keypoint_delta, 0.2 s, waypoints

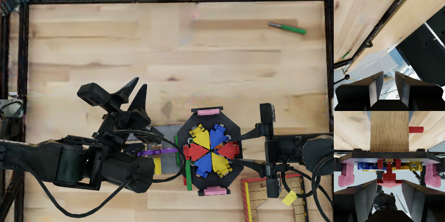R 123 675 -49, -91 41 -6, 7 0 -100, 37. L -78 628 85, 38 35 85, -64 -57 52, 19. Camera 870, -3 100 5, 100 3 0

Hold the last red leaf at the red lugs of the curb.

R498499502504505460499505535 L500500500497498502503503498
